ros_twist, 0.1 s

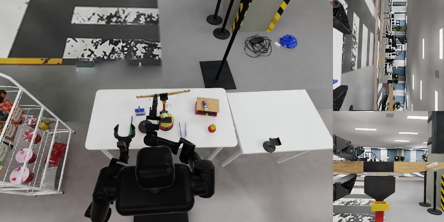R 634 -10 314, 99 -16 0, -1 0 -100, 25. L 467 229 241, 99 4 12, 4 -100 -4, 84. Camera -103 -36 1395, 49 -3 -87, -5 -100 1

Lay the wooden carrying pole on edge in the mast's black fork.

right_twist: {linear: {x: -0.011, y: -0.006, z: -0.037}, angular: {x: 0.01, y: 0.03, z: -0.01}}
right_gripper: {position: 0.000}
left_twist: {linear: {x: 0.000, y: 0.000, z: 0.000}, angular: {x: 0.00, y: 0.00, z: 0.00}}
left_gripper: {position: 0.084}
